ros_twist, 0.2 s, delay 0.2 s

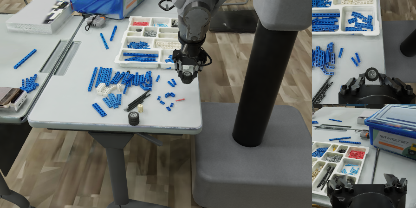R 290 -334 122, 78 19 -60, 23 -97 -1, 88. L 282 196 54, 0 -34 -94, -100 0 0, 30. Camera 326 934 568, 5 -77 -64, -100 -7 0

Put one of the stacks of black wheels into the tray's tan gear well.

right_twist: {linear: {x: 0.000, y: 0.000, z: 0.000}, angular: {x: 0.00, y: 0.00, z: 0.00}}
right_gripper: {position: 0.088}
left_twist: {linear: {x: 0.001, y: -0.007, z: 0.003}, angular: {x: 0.00, y: 0.00, z: 0.00}}
left_gripper: {position: 0.000}
